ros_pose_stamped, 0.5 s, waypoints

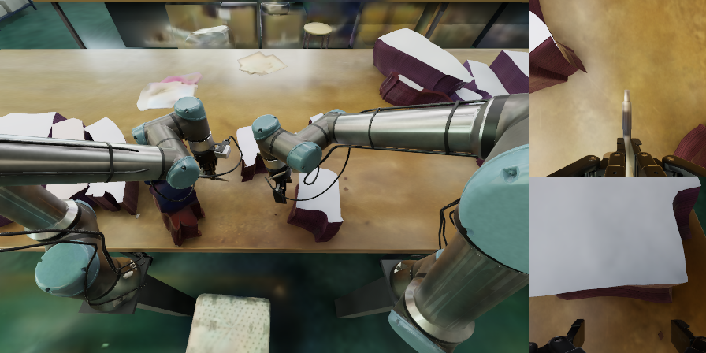R 297 -76 86, -6 -25 -97, -97 25 0, 88. L 362 204 97, -1 0 -100, -97 23 1, 9. Camera -123 -1 763, 59 1 -81, 1 -100 0
right_pose: {position: {x: 0.2967, y: -0.0759, z: 0.0865}, orientation: {x: 0.608, y: -0.783, z: 0.080, w: 0.102}}
right_gripper: {position: 0.0876}
left_pose: {position: {x: 0.3616, y: 0.2043, z: 0.0974}, orientation: {x: 0.619, y: -0.785, z: -0.003, w: 0.003}}
left_gripper: {position: 0.0088}

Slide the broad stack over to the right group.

right_pose: {position: {x: 0.2873, y: -0.1322, z: 0.0514}, orientation: {x: 0.645, y: -0.753, z: 0.085, w: 0.099}}
left_pose: {position: {x: 0.4890, y: 0.2860, z: 0.1530}, orientation: {x: 0.644, y: -0.765, z: -0.002, w: 0.002}}
left_gripper: {position: 0.0003}
